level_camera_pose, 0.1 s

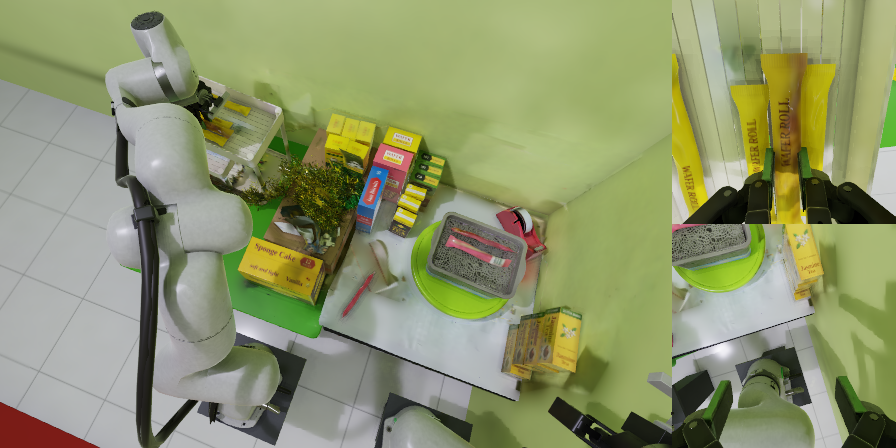R 386 627 -94, 15 97 21, 82 0 -57, 91. L -391 885 662, 1 100 1, -43 1 -90, 24. Camera 1134, 0 93 36, 100 0 0
R596657227515597521582500443091 L402721415501600501457501410024

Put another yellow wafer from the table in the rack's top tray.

R594660229515597521582500442091 L402721416500600500457500410036
